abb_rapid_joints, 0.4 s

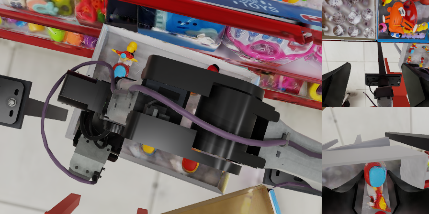R joints 84 146 70 -3 -29 -85, -12 96 47, -47 22 -85, 18 97 16, 37. L joints 12 86 109 -87 5 9, 276 360 538, 45 1 -89, 3 -100 1, 87. Camera -5 5 948, 7 -2 -100, 22 -98 4
T_ROB_R: MoveAbsJ [84.2,145.9,70.3,-2.6,-29.2,-85.0], vmax, fine, tool0;
T_ROB_R: g_MoveTo 36.6;
T_ROB_L: MoveAbsJ [11.7,86.4,109.3,-86.9,4.8,9.2], vmax, fine, tool0;
T_ROB_L: g_MoveTo 87.0;

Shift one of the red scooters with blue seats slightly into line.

T_ROB_R: MoveAbsJ [84.3,145.8,69.9,-2.5,-28.8,-85.0], vmax, fine, tool0;
T_ROB_R: g_MoveTo 54.7;
